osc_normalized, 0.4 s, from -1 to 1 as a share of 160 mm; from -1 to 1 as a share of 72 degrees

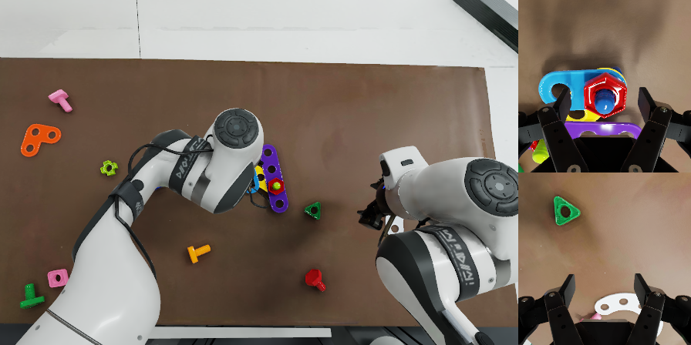R 489 -273 132, 0 0 -100, 87 -50 0, 74. L 587 40 42, 0 0 -100, 97 25 0, 74. Camera 459 14 760, 15 -2 -99, 0 -100 2

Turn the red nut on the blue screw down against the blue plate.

[0.000, 0.000, 0.000, 0.000, 0.000, 0.000, -0.69, 0.000, -0.005, 0.000, 0.001, 0.003, -0.019, 0.26]
